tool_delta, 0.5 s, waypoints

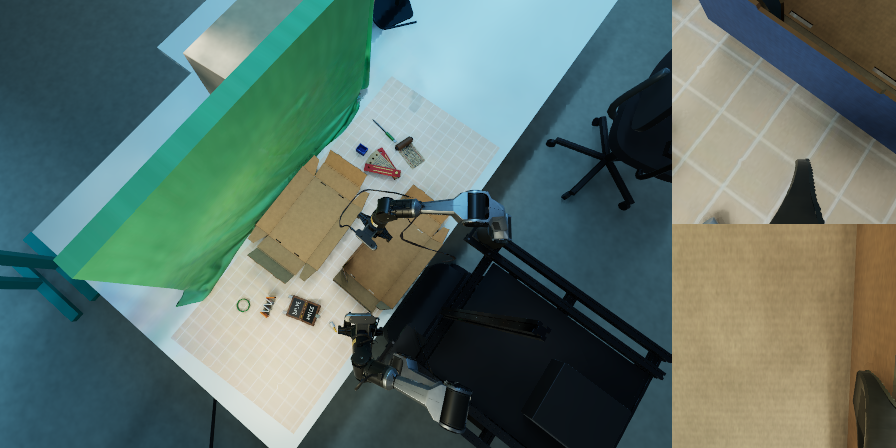R 132 1169 209, -12 97 -19, -76 3 64, 2. L 85 1135 -85, 2 83 55, 100 0 -3, 57. Camera 1218, 0 98 21, 100 0 0

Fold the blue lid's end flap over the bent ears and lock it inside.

R497489507504498498498 L479537503498491494538
